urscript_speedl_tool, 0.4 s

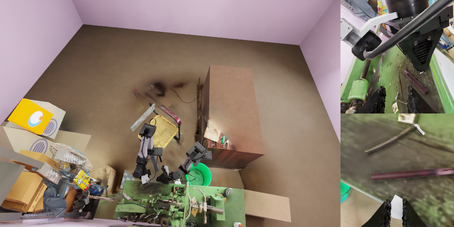R -192 1441 213, 23 80 -55, -93 1 -37, 14. L -99 1371 218, -97 21 -14, 8 78 62, 23. Camera 1470, 0 85 52, 100 0 0

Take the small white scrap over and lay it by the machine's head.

speedl(in_tool([0.000, 0.003, -0.003, 0.06, -0.02, -0.05]), a=5) # right
rq_move(222) # right
speedl(in_tool([-0.014, -0.002, 0.036, 0.13, 0.19, 0.36]), a=5) # left
rq_move(191) # left
